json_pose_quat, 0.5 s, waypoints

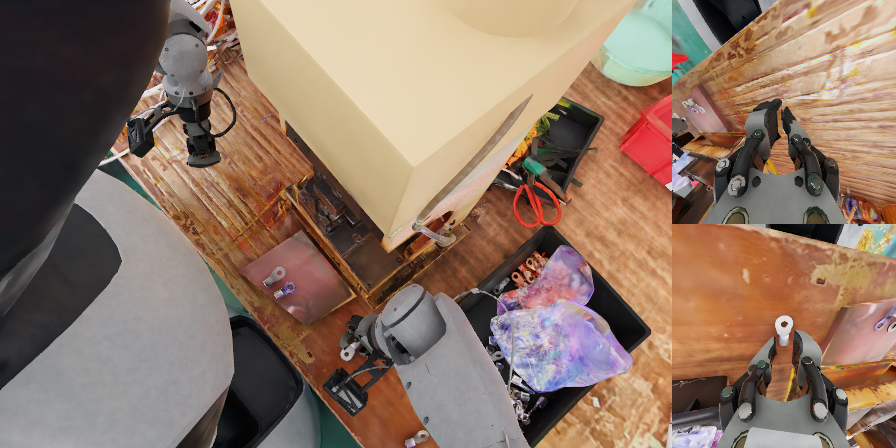R 238 -144 16, -25 22 -94, -9 96 25, 22. L 248 305 53, -28 -25 -93, 34 88 -34, 1. Camera 145 -192 954, 22 24 -95, 75 -67 0
{"right": {"position": [0.238, -0.144, 0.016], "rotation": [0.119, 0.060, -0.984, -0.119], "gripper": 0.022}, "left": {"position": [0.248, 0.305, 0.053], "rotation": [0.116, -0.193, -0.962, 0.154], "gripper": 0.001}}

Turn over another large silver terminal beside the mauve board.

{"right": {"position": [0.240, -0.144, 0.015], "rotation": [0.119, 0.064, -0.984, -0.115], "gripper": 0.000}, "left": {"gripper": 0.000}}
